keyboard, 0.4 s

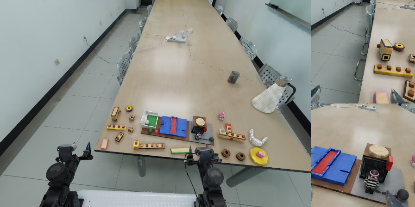R 237 672 307, 0 15 99, 99 -10 2, 78. L -370 668 316, -2 15 99, 100 -5 3, 74. Camera 820, 1 74 67, 100 -2 0

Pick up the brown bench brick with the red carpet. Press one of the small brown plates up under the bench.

R> d7 r14 w3 k4 e1 l5 x11 L> d16 r10 w9 k7 e2 l1 x19
